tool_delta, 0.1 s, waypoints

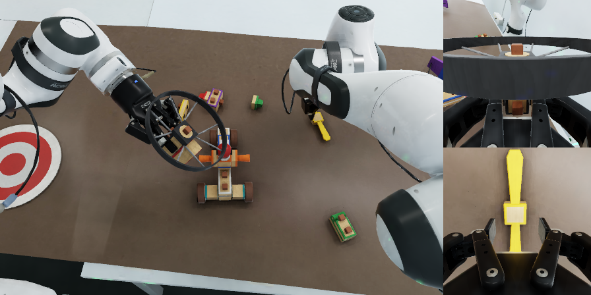R 275 817 572, 2 100 0, 96 -2 26, 58. L -100 639 373, 67 41 -62, -51 -37 -78, 32. Camera 859, -1 87 49, 100 1 0

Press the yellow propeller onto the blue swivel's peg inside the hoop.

R505497505502502499501 L500499500500500500468
